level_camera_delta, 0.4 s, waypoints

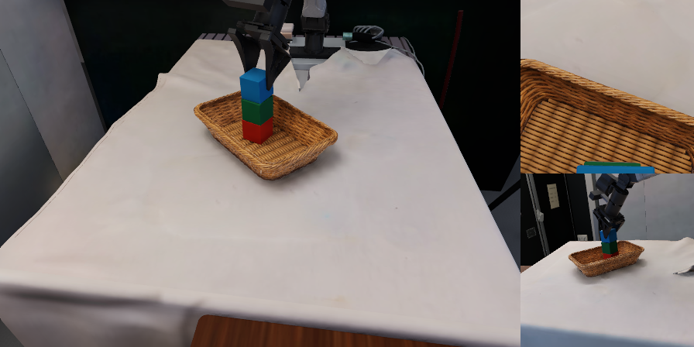R -9 314 708, -36 78 -51, -82 0 57, 44. Camera 453, -2 62 79, 100 3 0

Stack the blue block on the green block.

R500499500500500499530
